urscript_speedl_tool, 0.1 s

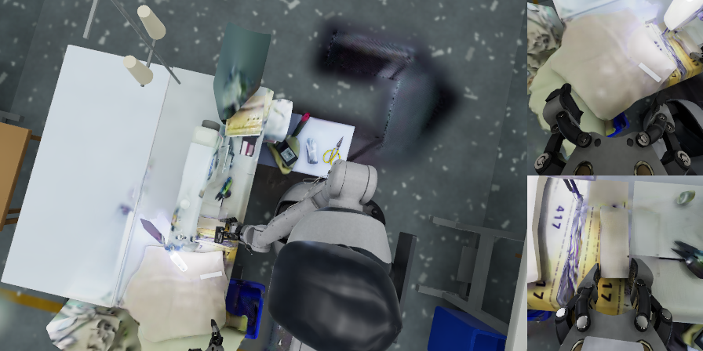R -196 1200 -171, -79 60 13, 14 -3 99, 48. L -245 1025 -570, -65 60 46, 58 -1 82, 121. Camera 1221, 0 100 6, 100 0 0

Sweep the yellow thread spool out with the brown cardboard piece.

speedl(in_tool([0.068, 0.040, -0.070, 0.00, -0.03, 0.00]), a=5) # right
rq_move(248) # right
speedl(in_tool([0.000, 0.000, 0.000, 0.00, 0.00, 0.00]), a=5) # left
rq_move(0) # left
